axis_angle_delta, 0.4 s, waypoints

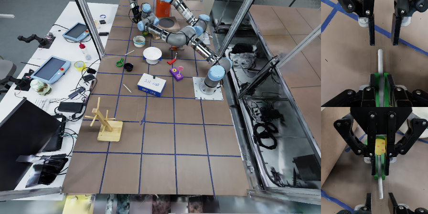R 683 -464 46, -36 60 -71, 86 51 0, 27. L 651 -405 35, 20 -34 -92, -86 -51 0, 20. Camera 467 1124 1014, -4 -47 -88, -100 -2 5

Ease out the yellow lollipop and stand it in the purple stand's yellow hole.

right position: -0.8 2.0 -2.4; rotation: 0.68 0.36 -0.64 1.7; gripper: 2.6
left position: 0.0 0.0 -0.1; gripper: 0.0
